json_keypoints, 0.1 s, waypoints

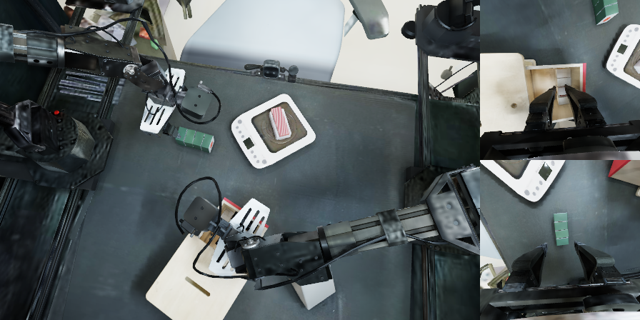R -87 -187 96, 5 26 -96, 98 -18 0, 56. L 132 -27 79, -25 -22 -94, -91 40 15, 16. Camera 178 -6 745, -29 -4 -96, -16 99 0
{"right": {"points": [-92.9, -218.4, 211.2, -124.3, -180.0, 95.5, -49.2, -193.6, 95.8]}, "left": {"points": [162.6, 0.1, 191.9, 116.0, -19.4, 81.6, 148.5, -33.7, 76.2]}}

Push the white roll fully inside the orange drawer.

{"right": {"points": [-93.2, -218.8, 211.4, -124.6, -180.3, 95.7, -49.6, -194.1, 95.9]}, "left": {"points": [162.5, 0.7, 183.8, 113.1, -18.3, 74.6, 145.9, -32.8, 68.3]}}
